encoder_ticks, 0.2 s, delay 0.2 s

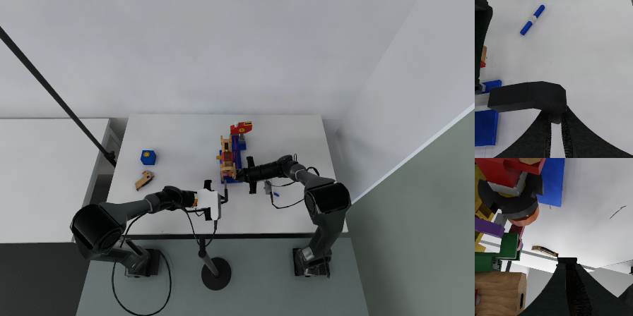R joints 16 105 -51 73 52 40, 292 -45 101, 7 79 -61, -97 -7 -21, 10. L joints -39 86 -32 82 -28 -37, 203 10 91, 22 -71 -67, -96 -6 -26, 12. Camera -120 -36 980, 50 -1 -87, 0 -100 1
2228,3237,1464,2877,2637,2504,10,1599,3032,1686,2977,1733,1629,12

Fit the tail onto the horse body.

2228,3237,1464,2877,2637,2504,0,1627,3071,1645,2985,1668,1605,0
